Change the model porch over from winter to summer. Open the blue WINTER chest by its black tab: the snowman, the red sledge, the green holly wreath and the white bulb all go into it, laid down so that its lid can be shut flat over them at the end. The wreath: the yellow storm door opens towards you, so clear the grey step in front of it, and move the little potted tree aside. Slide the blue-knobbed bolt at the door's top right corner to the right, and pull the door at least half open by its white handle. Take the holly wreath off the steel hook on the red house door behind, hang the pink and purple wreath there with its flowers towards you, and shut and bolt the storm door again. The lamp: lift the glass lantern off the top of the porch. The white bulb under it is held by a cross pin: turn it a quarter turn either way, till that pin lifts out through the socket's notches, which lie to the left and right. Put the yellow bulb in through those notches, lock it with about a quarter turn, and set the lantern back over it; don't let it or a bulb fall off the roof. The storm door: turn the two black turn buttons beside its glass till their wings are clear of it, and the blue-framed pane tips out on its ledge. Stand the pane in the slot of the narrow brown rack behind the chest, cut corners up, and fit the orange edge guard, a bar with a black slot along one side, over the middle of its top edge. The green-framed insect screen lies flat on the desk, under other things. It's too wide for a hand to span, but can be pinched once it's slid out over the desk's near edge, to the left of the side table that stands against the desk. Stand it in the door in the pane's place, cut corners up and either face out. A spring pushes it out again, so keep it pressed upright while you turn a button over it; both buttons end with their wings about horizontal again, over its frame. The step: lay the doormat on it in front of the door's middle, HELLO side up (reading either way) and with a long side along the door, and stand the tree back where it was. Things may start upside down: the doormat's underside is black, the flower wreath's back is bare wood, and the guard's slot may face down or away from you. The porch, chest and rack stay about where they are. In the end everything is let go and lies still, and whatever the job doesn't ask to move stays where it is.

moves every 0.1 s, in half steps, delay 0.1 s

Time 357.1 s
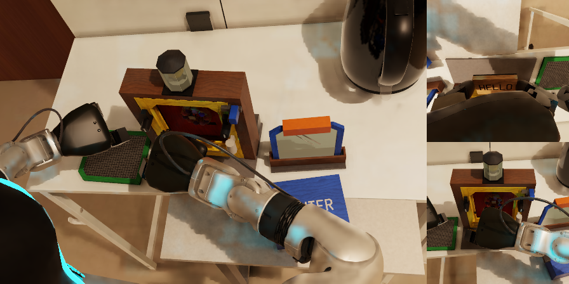C559 R455660327499595532401494515064e511622280 L414665351490588547599503515000e386614295

R507548511515504486490 L500494504
R507546508512504486490 L501496503
R505538507509502492490
R506532506506500494490
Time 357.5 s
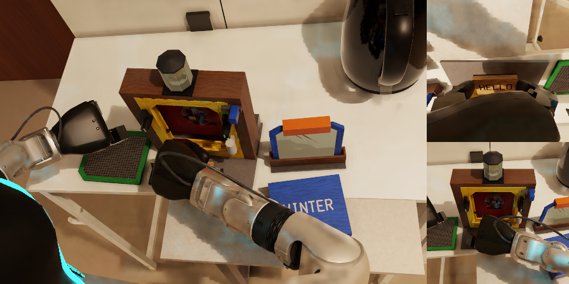C559 R456666329506592539402499517064e508625280 L414664352490587548599503515000e386614295

R502530504503500495490
R500524500
R500522500
R498522499
